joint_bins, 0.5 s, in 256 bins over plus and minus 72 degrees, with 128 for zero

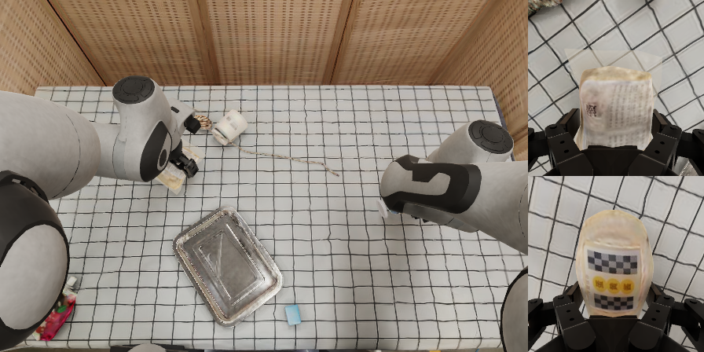R joints -3 11 -8 -148 4 158 8, 435 -340 68, 0 0 -100, -93 -37 0, 68. L joints 5 16 -5 -140 5 156 -20, 489 247 65, 0 1 -100, -49 -87 -1, 75. Camera 152 0 874, 37 3 -93, 7 -100 0

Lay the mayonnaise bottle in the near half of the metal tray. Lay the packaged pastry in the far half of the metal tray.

128 128 128 128 128 128 128 85 127 128 129 128 127 128 128 225
